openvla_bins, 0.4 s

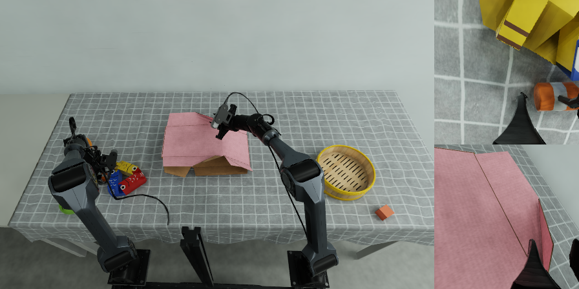R -12 -103 1030, -66 -22 72, 42 -90 12, 29. L -474 128 1040, -4 59 80, 9 80 -59, 48. Camera 939, -2 -57 -82

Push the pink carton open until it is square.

139 130 116 102 120 139 77 128 111 103 137 124 130 127
